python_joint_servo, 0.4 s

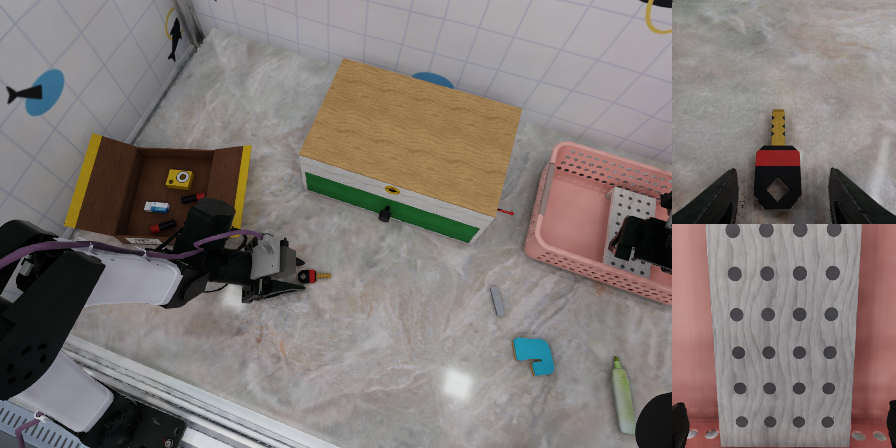R joints -9 144 136 -68 -3 -10, 535 -392 73, 24 1 -97, 1 -100 -1, 90. L joints -8 105 31 24 49 41, 312 139 23, 32 -80 -51, -92 -39 3, 42. Camera 144 0 753, 36 14 -92, 35 -94 0
right.servo_j([-0.156, 2.516, 2.373, -1.193, -0.052, -0.178])
right.gripper.move(0.090)
left.servo_j([-0.139, 1.840, 0.538, 0.415, 0.856, 0.708])
left.gripper.move(0.042)

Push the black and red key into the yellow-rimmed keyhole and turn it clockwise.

right.servo_j([-0.156, 2.402, 2.333, -1.183, -0.056, -0.177])
left.servo_j([-0.164, 1.897, 0.530, 0.545, 0.826, 0.668])
